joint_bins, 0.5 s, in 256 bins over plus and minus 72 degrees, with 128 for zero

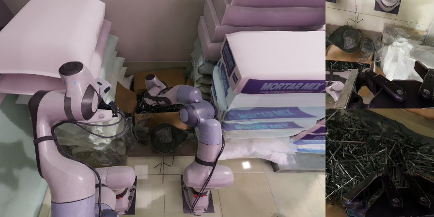R joints 0 46 31 -89 -34 122 17, 634 12 187, 0 -12 -99, -44 89 -11, 24. L joints 4 -53 -1 -121 0 73 -7, 231 260 679, 8 1 -100, -17 99 0, 88. Camera -176 0 1379, 54 -3 -84, -2 -100 2

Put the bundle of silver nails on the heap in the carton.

124 119 133 125 131 122 126 71 128 128 128 128 128 128 128 255
